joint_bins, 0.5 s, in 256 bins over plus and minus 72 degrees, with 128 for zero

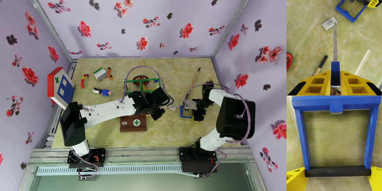R joints -11 94 48 -45 -8 -95, 250 -335 16, 2 14 -99, 99 -13 0, 79. L joints -66 103 85 -42 -3 -5, 203 -96 154, 26 -42 -87, -85 -52 0, 11. Camera -106 -5 847, 50 -1 -86, -1 -100 0

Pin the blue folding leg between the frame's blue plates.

133 167 177 108 79 120 104 128 128 128 128 128 128 0
